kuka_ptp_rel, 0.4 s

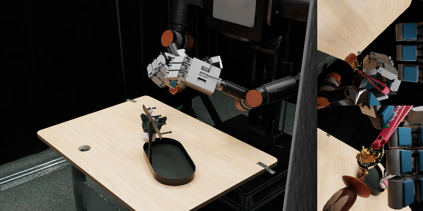R joints 112 -100 1 41 -98 -87 2, 370 -35 217, 25 85 -47, -96 28 0, 0, tips -99 -74 129, -82 -85 115, -51 -88 93, -26 -103 86. L joints -87 -99 -69 77 -138 -41 -80, 386 27 266, -27 -77 -58, 93 -36 4, 41, tips -101 63 137, -102 120 137, -73 132 134, -44 143 127. Camera 1582 1262 917, -59 -69 -42, -76 65 0

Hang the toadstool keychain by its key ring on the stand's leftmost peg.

R: PTP_REL {A1 0.07, A2 0.01, A3 -0.29, A4 0.03, A5 0.30, A6 -0.11, A7 0.02}
L: PTP_REL {A1 1.06, A2 -2.46, A3 -0.72, A4 -2.10, A5 -2.21, A6 -1.39, A7 1.24}
L: GRIP(45.6)
L: SET_index({index_x -0.6, index_y 1.0, index_z 0.4})
